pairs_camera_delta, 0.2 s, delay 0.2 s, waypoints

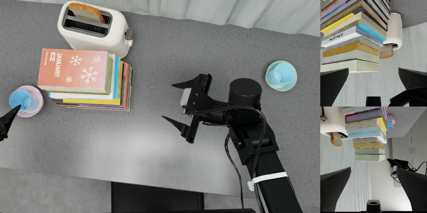R 29 -12 647, -89 -22 40, -31 94 -16, 83. L -391 -20 638, 50 -58 64, -80 -60 7, 84. Camera 961, 2 -10 -99

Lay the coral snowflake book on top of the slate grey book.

R: position x=+3 y=+0 z=+0 rotation rx=-0.2 ry=+0.5 rz=+1.0 grip=+1 | L: position x=-3 y=+0 z=+0 rotation rx=-0.1 ry=-1.1 rz=-0.8 grip=-1
